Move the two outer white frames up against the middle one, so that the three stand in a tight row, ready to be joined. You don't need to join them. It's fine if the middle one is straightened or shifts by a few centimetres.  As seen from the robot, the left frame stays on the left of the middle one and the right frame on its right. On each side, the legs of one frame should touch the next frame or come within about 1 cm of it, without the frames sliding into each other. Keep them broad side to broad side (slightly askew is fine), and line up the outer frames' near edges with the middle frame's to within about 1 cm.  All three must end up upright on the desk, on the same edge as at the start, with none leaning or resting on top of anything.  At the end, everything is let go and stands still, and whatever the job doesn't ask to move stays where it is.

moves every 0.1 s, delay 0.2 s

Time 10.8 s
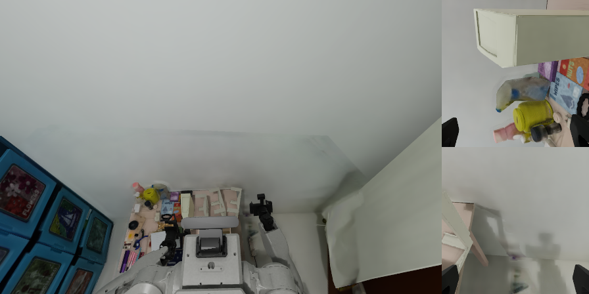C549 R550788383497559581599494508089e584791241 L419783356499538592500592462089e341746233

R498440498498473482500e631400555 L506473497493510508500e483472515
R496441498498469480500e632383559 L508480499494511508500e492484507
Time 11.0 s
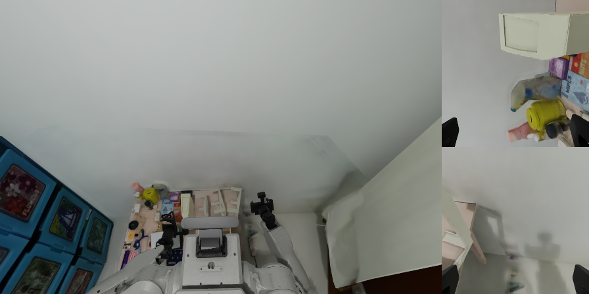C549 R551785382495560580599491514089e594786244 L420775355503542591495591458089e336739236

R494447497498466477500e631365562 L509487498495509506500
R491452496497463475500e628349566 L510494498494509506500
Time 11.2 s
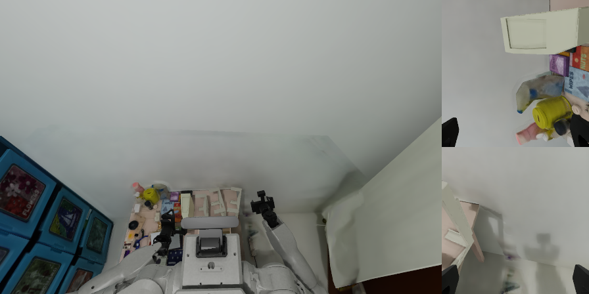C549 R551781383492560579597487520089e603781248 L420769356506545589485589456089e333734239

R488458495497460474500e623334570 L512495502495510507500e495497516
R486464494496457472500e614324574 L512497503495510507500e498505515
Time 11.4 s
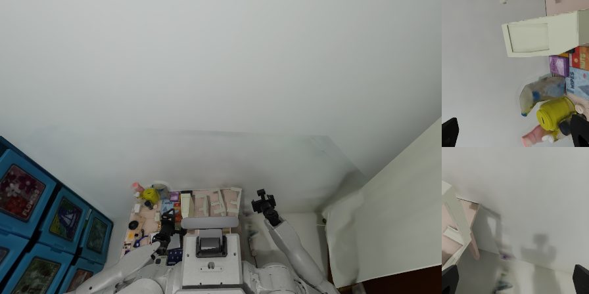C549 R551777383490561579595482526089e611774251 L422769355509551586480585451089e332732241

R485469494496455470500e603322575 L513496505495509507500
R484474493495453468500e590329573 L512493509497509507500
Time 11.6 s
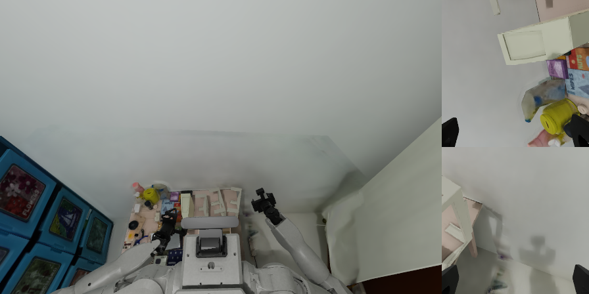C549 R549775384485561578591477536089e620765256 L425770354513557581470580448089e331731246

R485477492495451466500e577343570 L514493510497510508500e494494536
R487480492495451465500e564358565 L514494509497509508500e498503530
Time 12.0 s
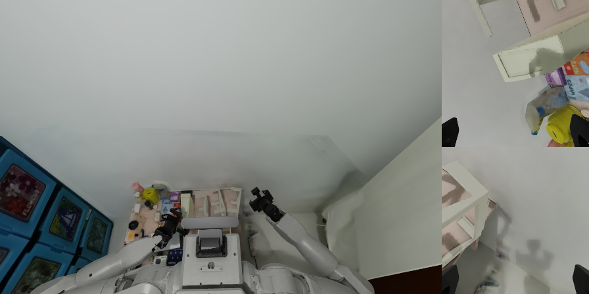C549 R542772383474564572576468557089e632749267 L429770355516563576459574447089e329729256

R498489492496454463500e529416546 L523493514494514511500e513538534
R499492492496455463500e520433543 L527493515493515512500e518549539
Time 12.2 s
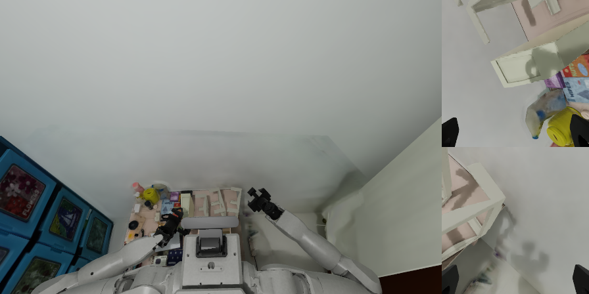C549 R539770383470566569567463564089e634743271 L430770356517564575456573447089e329730257

R498494492496455463500e513448541 L531493516492517514500e524558545
R498496492496455463500e508460542 L534493517491519515500e530565553
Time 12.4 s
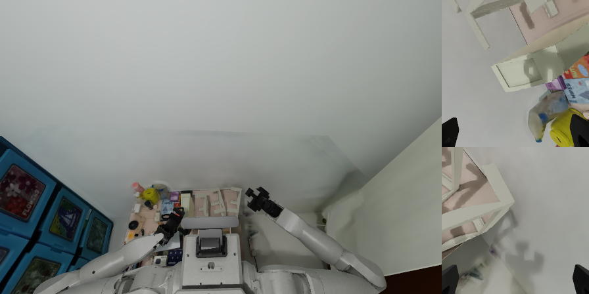C549 R537770382467568565556459571089e636738275 L432770356518567573453570447089e330733259

R497497493496455463500e503470543 L538492519490521517500e536570561
R496497494496455462500e499479545 L542492520490523518500e541573570
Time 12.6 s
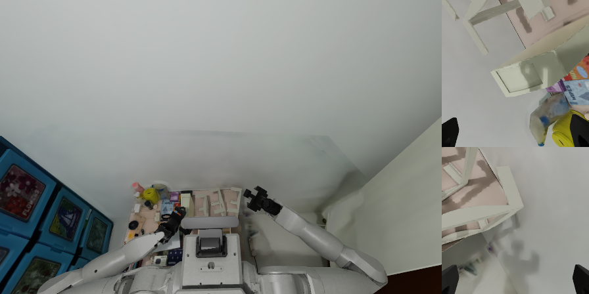C549 R535769382464571560542455579089e637735279 L434771357519570569448567446089e331738262

R495498495497455462500e495487548 L545491521489524519500e546573578
R494498495497454462500e491493550 L548490523489526520500e551571586
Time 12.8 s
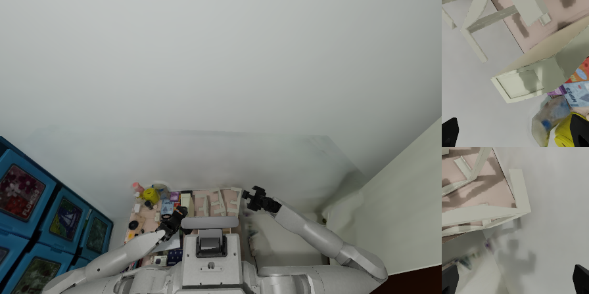C549 R534769381463573557532453582089e637734281 L435771357519572567445564446089e333741263

R493499496497454462500e488498553 L550489524489527521500e554567594
R492499497498455462500e484502556 L552488525489528522500e556560602
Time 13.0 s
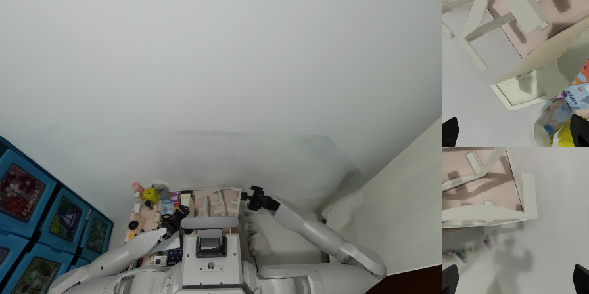C549 R532769381462577552518452586089e637733284 L437772358520575563441561447089e335746267

R490498498498455462500e481506558 L554486525488529523500e558553608
R490498500499456463500e478508560 L555485526488530524500e558544613
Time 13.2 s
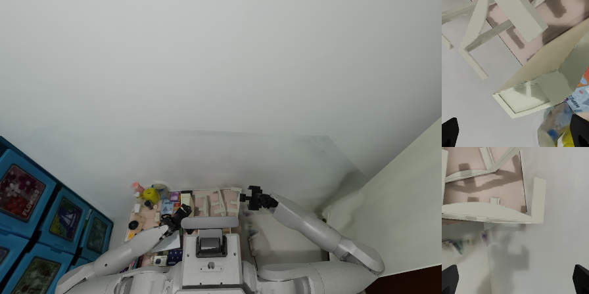C549 R530769380462581544499452587089e636733289 L440772359520579558436556448089e338752272

R489497502499457464500e476509560 L555485526488531524500e558534617
R489496503500459466500e474509560 L556484525488532525500e557523620
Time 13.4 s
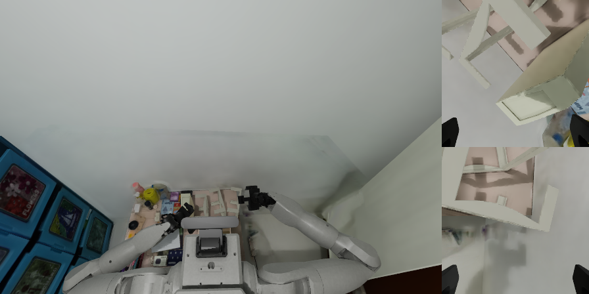C549 R529770379463584540485453587089e635734292 L442772360520581556432552449089e341754276

R488495504501461468500e473508558 L555484525488533525500e556513622
R487494505501463471500e473506555 L554483525488533526500e554502623
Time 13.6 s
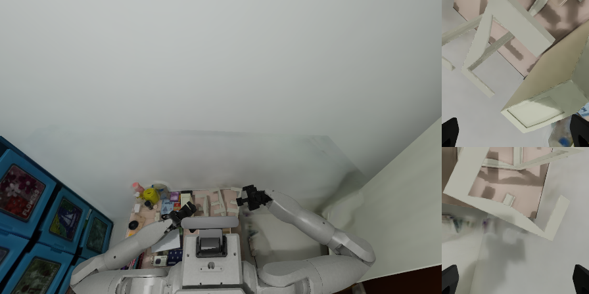C549 R527770378468589533467457584089e632735298 L446773361520584551427548451089e344758282

R487493505501466475489e475503551 L552483525488533526489e552493622
R486492506501470479489e477500546 L550483525488534527489e551484621
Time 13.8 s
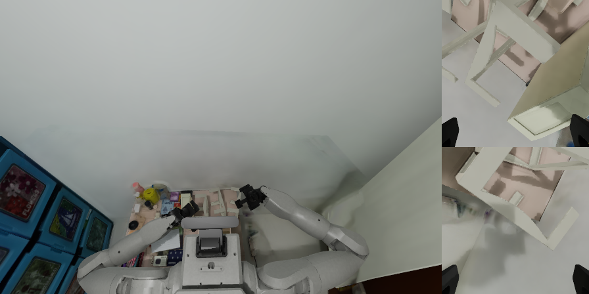C549 R526771378475593527447463576089e629736305 L449773362520586546423543454089e347759288

R488492506502480487494e484496532 L544483523490530524495e542476610
R488492505502484491490e488495525 L541482522490530524491e539468606
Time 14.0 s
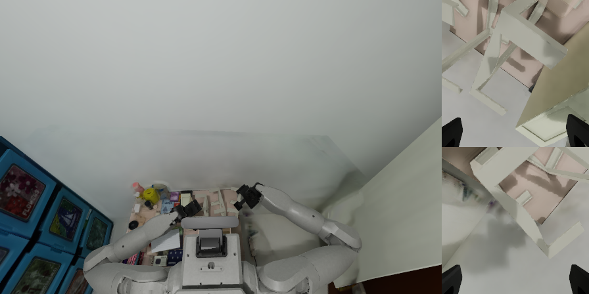C549 R525771378483596522429473565078e626737312 L452773363519589542418538457078e350760295

R491495502501486492490 L537483521491529523490e536462601
R493497502501490494495 L532484519492526521495e530458592
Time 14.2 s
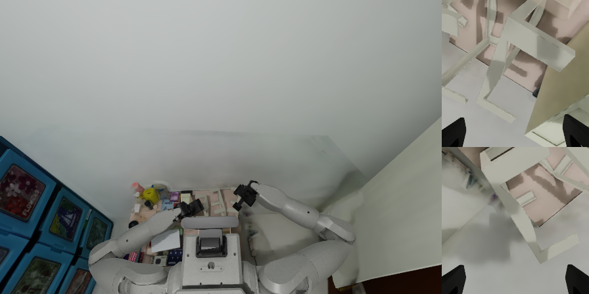C549 R523770378487597521421477556073e623736317 L455773364518591537413532462073e352760302

R491498501500488494491 L529485518492526521492e529454587
R492499499499485492491e493487519 L526485517492525521492e528451582
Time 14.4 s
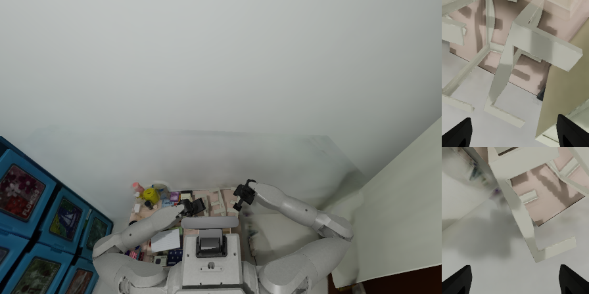C549 R522769379491597520416481551068e622735319 L458772365516593533410527467068e354758309

R492498501500489495500e496483516 L521486516493522518500e522450572
R493494502501487494500e495482517 L518487514492521518500e521449567
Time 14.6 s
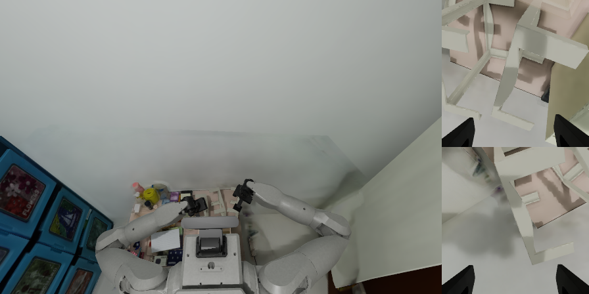C549 R522770378495598518411488544059e621734322 L461772366513595529406521473059e356755316

R495493503501484491500 L515488513492521518500e521448563
R494494502500486492500 L512489512493519516500e518449555
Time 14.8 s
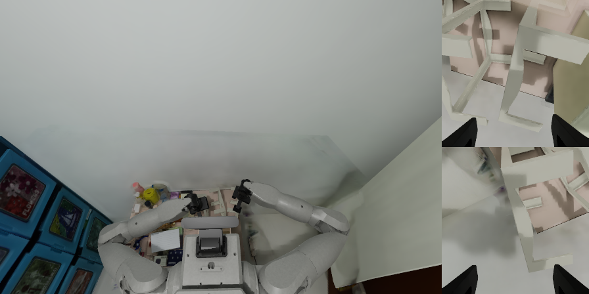C549 R522770379499598517406494534059e619730326 L463772367509597524403514481059e359750323

R492498500500489495500 L510490511494516514500e515450548
R495500499500494498500e498486509 L507490510496512511500e511460537
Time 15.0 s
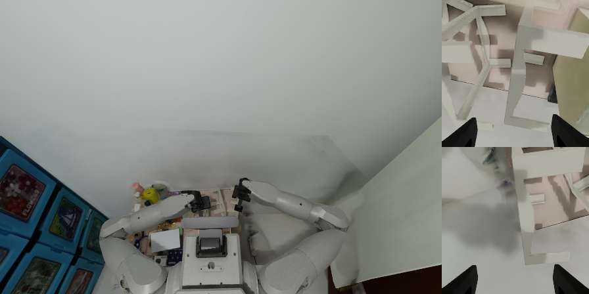C549 R521768380503598518403498525059e618730328 L465771367505598520401508488059e360746329

R496500499e501486505 L504491509498508508500e508470526
R498494503 L503491508500505504500e505481516
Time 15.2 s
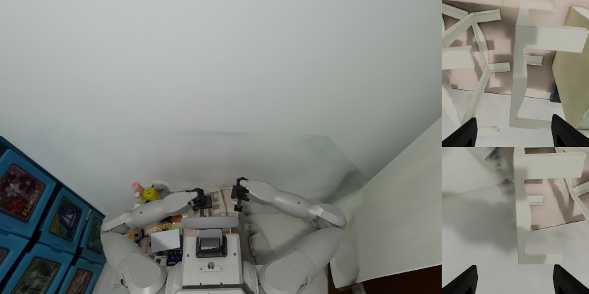C549 R520770378504599516402501522059e617728329 L465771368502598517400503492059e362742333

R498495503 L502493505
L501498501
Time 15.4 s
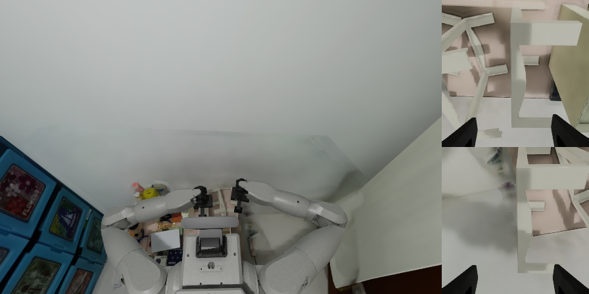C549 R520769379504598517402500522059e618726330 L466769370499599517400499496059e363737337

R498500499
R498501498
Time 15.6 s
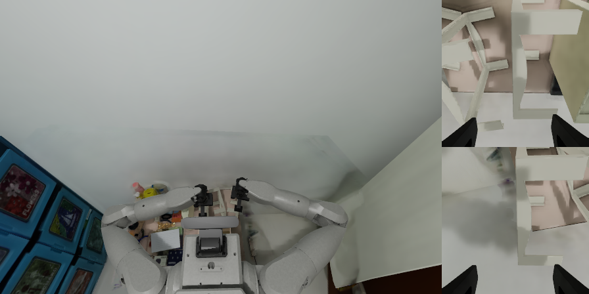C549 R520769379504598517402500522059e618726330 L466769370499598517400499496059e363737337

R498501499
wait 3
R500514504 L500514504
R500529508 L498528508
R500534508 L496534508e495495498
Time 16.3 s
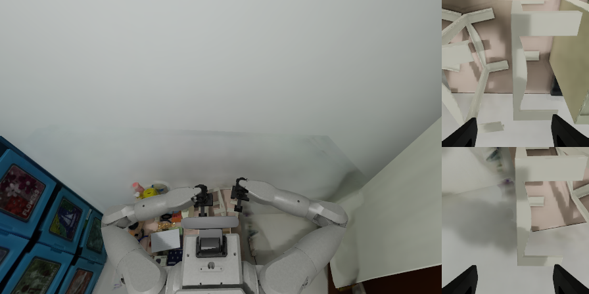C549 R520770380503598518402499522059e618727330 L466770370500598518400500497059e363738336

R499535506498499500500e497502503 L496534507498498501500e495490501
R498530507e498498504 L494524513
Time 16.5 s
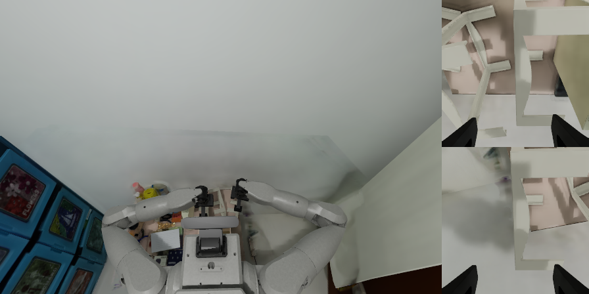C549 R520777382504598517402500522059e617729329 L467779371500599516400500498059e362738336

R501521511 L496516517503498500500
R500513512 L497518508
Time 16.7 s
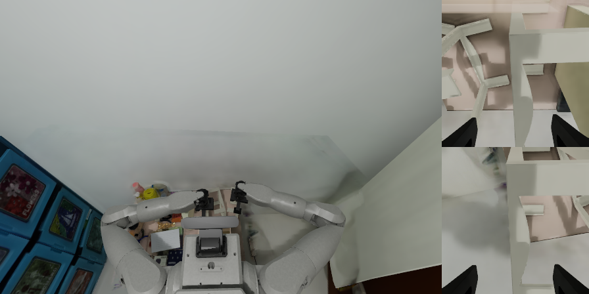C549 R519786381503599515402500521059e617730330 L466784373499599516400499497059e362737336

R499514505 L498519502e498493502
R499514502 L499516500e499490504
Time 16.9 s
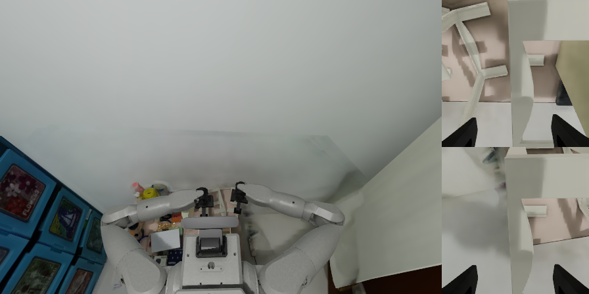C549 R520787385503598517402499521059e616730330 L465787375499598518400500496059e362737336

R500514500 L497507506
R500510501e499496503 L499501509
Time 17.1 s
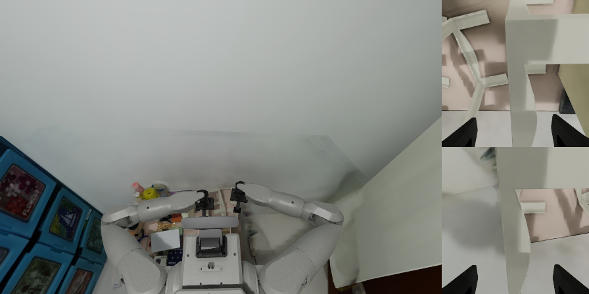C549 R519791385503599517402499521059e616731330 L465793373498599515400499498059e361736336

R500507501e500494503 L499505505
R501504503 L499507502e500494503
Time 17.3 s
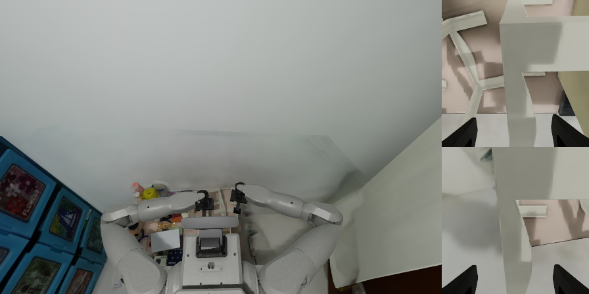C549 R519794384503599516402499521059e616731330 L465792375499599517400499497059e361736336

R499502506 L499508501e500493503
R500505504 L498505503
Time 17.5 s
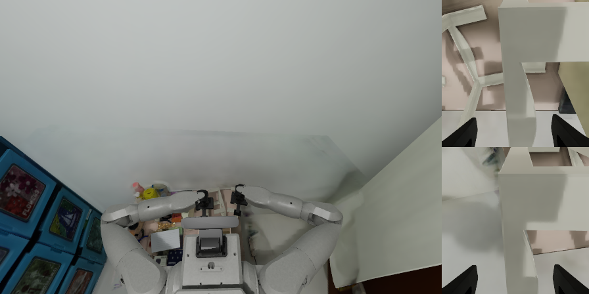C549 R520795384503599515402500521059e616731330 L465794375499599517400500497059e361735336

R500504502 L500500506
L500500504
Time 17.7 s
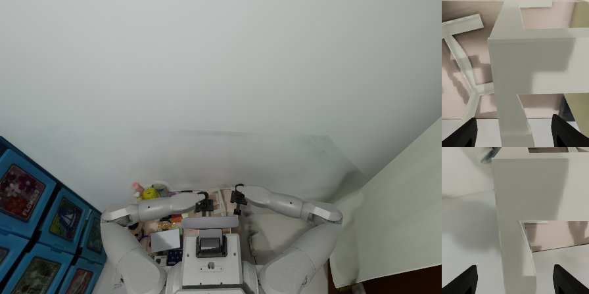C549 R520796385503599517402499521059e616731330 L465796374498599516400499497059e361735336

L500500502
L500500502
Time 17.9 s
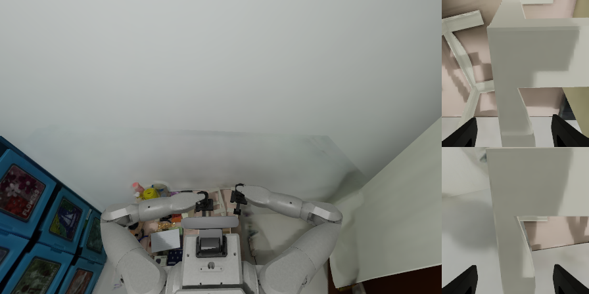C549 R520796385503599517402499521059e615731331 L465797375498599516400499497059e361735336

L500499502
hold
hold
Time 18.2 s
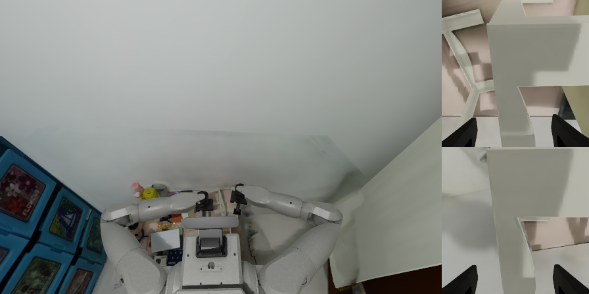C549 R520796385503599517402499521059e615731331 L465797375498599516400499497059e361735336

hold
R500500500500499500460 L500500501500500500460
R500500500500499500460 L500500501500500500460
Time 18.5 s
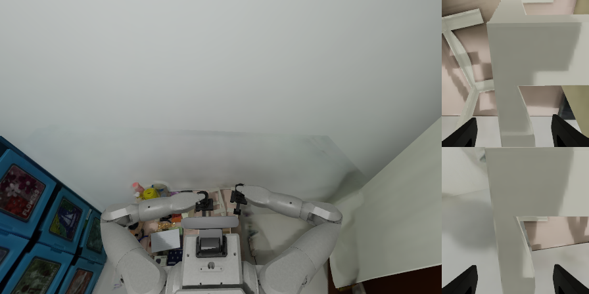C549 R520796385503599517402499521059e615731331 L465797375498599516400499497059e361735336

R500500500500500500460 L500500500500500500460
R500500500500500500477 L500499500500500500477
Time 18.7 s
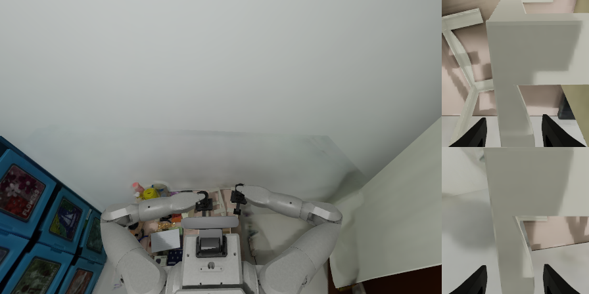C549 R520796385503599517402499521023e615731331 L464797375498599516400499496023e361735337

R500500500500499500485 L500500500500500500486
R500500500500499500485 L500500500500500500486
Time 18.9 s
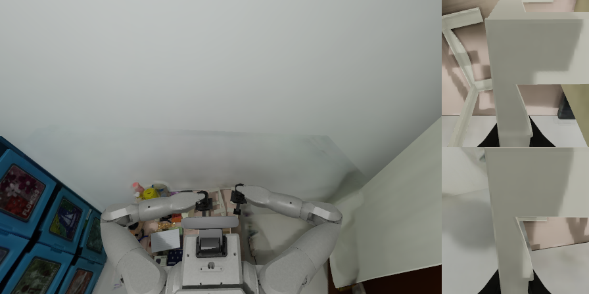C549 R520796386503598517402499521016e615731331 L464797375498599517400499496016e361735337

R500500500500500500485 L500500500500500500486
R500495500 L500495500
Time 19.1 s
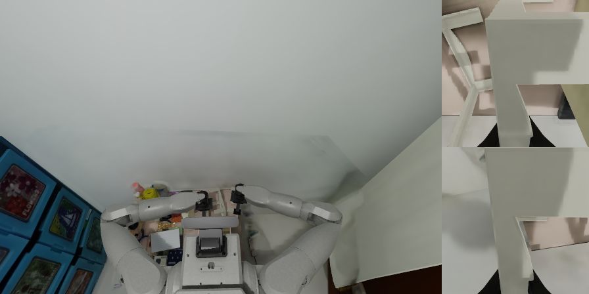C549 R519796386503599517402499520016e615731331 L464797375498599517400499496016e361735337

R500490500 L500490500
R498491503500495500490 L503491503500498500490
R495494505500491500490 L506494505500496500490
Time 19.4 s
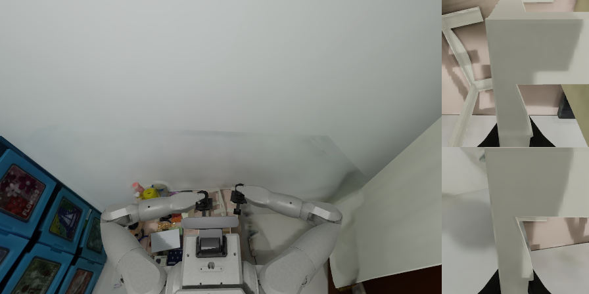C549 R520796385503599517402500520016e615731331 L464795376498599517400499496016e361734337

R492496508501487500490 L509499506500494500490
R489497510501484500490 L512500508500494500490
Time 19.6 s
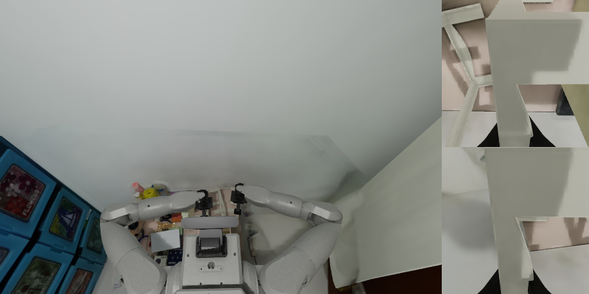C549 R519794386503599516401500514016e615730331 L465794377497599517400499493016e362734338

R487498511501483500490 L513500509500493499490e513497513
R486497512501484500490 L513500508499493499490e513495513
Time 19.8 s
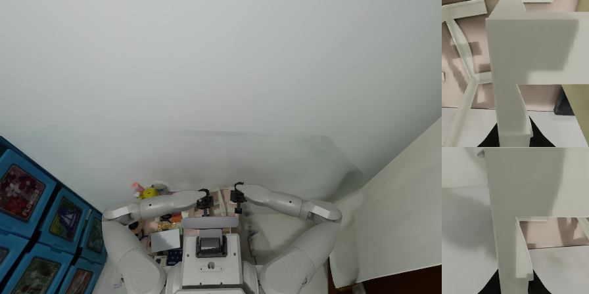C549 R516794388500599517400500499016e614729333 L467794379496598517401499487016e365734340

R486498511500486500490 L510499509500494500490
R488499509500489500490 L509500507500496500490
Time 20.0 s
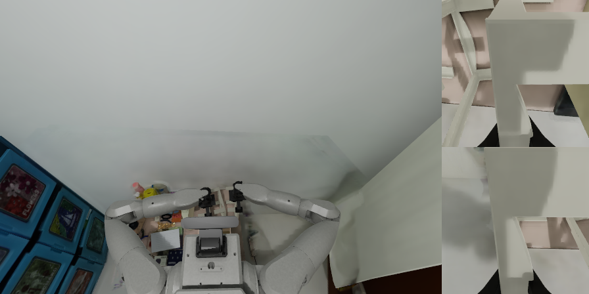C549 R515794389498599517400500491016e613729334 L469794380496599516401499483015e367734342

R490499507501493500490 L506501504500497500490
R492500505501495500490 L505501502
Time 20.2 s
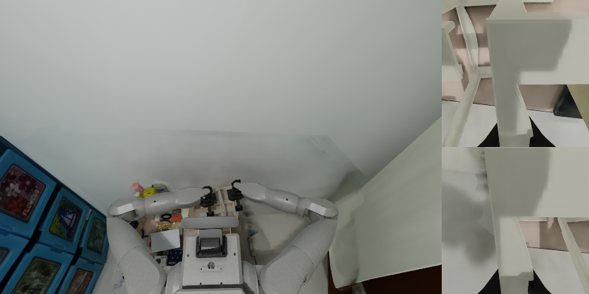C549 R512794391497599516402500482016e611729336 L470794382496599517402499480015e368734343

R493500505500496501490 L504502502500498500490
R494500505500496501490 L503503501
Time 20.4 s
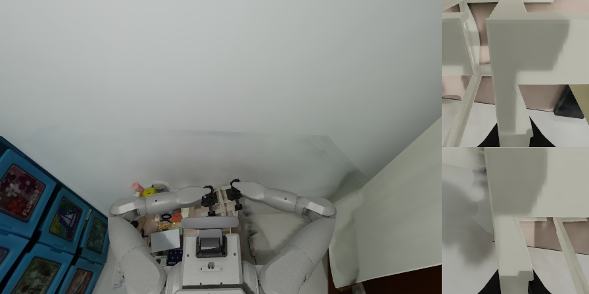C549 R511795392496599517402500479016e610730337 L471794382495598517402499478015e369734344

R497502504 L502504500e503497504
R499503502 L501506499e502497503
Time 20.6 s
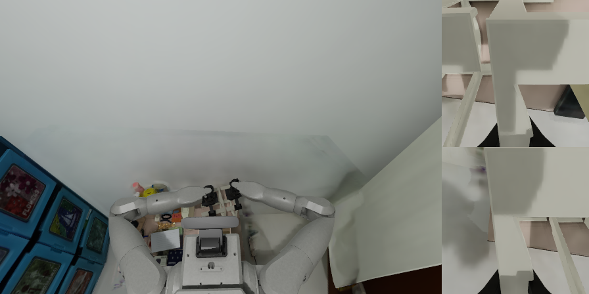C549 R510795393495599516403499476016e609730337 L472795383495598517403499477015e370734344

R499503500 L501505500
R499503500 L502503500
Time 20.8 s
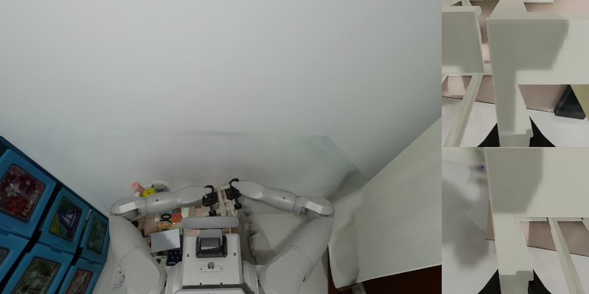C549 R509796393495598517403499476016e609730338 L471796382495598517403498477015e370734344

L502502500
L502501500
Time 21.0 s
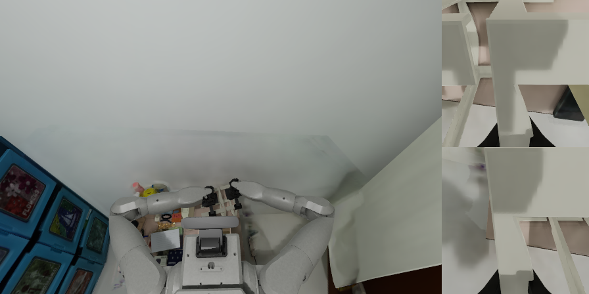C549 R509796393495598517403499476016e609730338 L471796383494598516403498477015e370733345

L502501500
L502501499
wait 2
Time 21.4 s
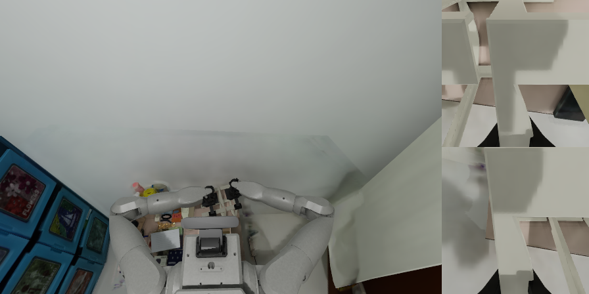C549 R509796393495598517403499475016e609730338 L472797383495598516403499477016e370734345

hold
hold
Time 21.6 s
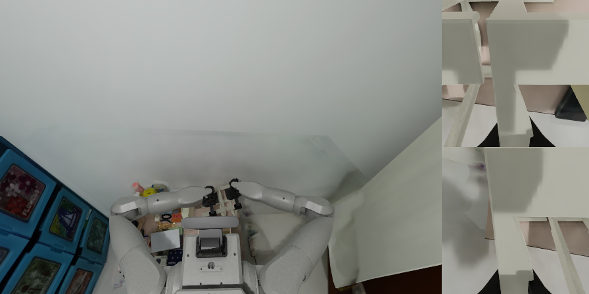C549 R509796393495598517403499475016e609730338 L472797383495598517403499477016e370734345

R500501499500500500523 L500500500499499500524
R500500500500500500523 L500500500499499500524
R501500500500501499519 L500500500500500500520
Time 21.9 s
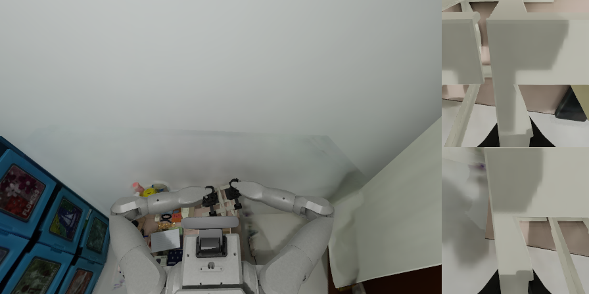C549 R509796394495598517403499475019e609730338 L472797383495599516403499477019e370734345

hold
R500498501
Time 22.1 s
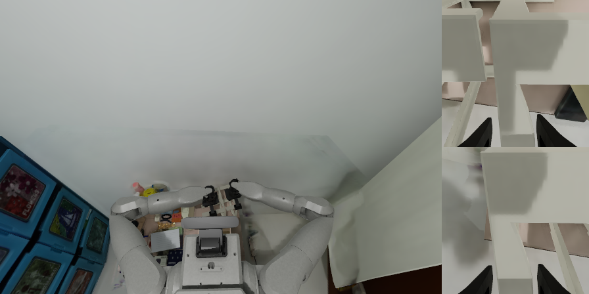C549 R509797393495598517403499475037e609730338 L472797383495599516403499476038e371734345

R500498500
hold
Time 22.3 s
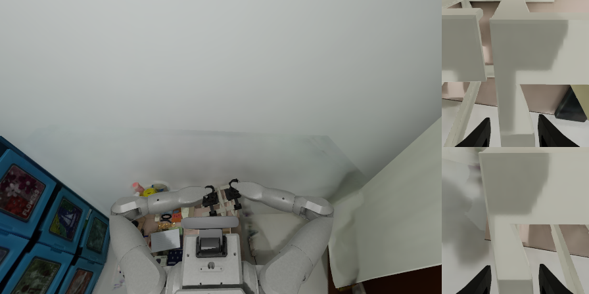C549 R509797393495598517403500476037e609730338 L472797383495599516403499476038e371734345

R500484500 L499485500
R500469500 L500470500
